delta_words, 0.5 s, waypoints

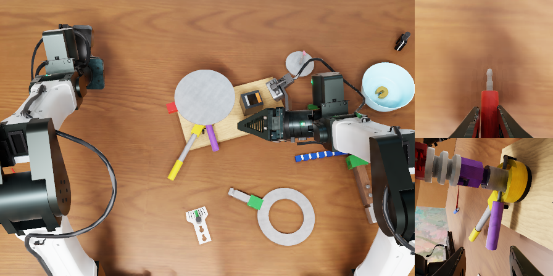R 79 818 314, -94 33 8, 34 90 26, 31. L -277 839 470, -5 78 63, 100 7 0, 13. Camera 898, 0 94 33, 100 0 0

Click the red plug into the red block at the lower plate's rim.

R right 0 tipaway 0 close 1 L right 102 up 56 near 105 cw 56 tipright 1 close 13
